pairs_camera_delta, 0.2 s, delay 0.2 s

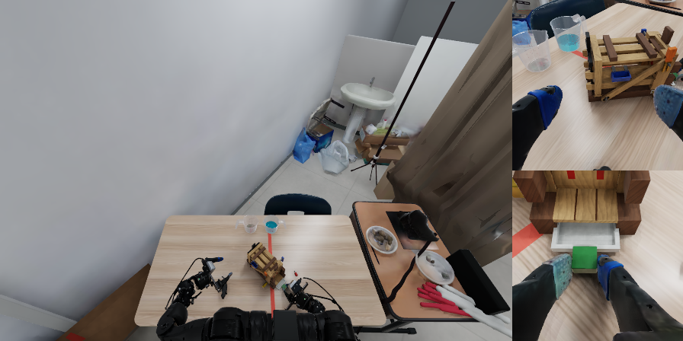R 148 600 1105, -60 -7 80, 71 -49 49, 20. L -139 449 1012, 79 -25 55, 58 58 -57, 76. Camera 1221, 1 -71 -71

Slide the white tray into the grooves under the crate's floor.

R: position x=-9 y=-6 z=+8 rotation rx=-0.2 ry=+0.2 rz=+0.0 grip=-20 | L: position x=+0 y=+0 z=+0 rotation rx=+0.0 ry=-0.1 rz=+0.0 grip=+1
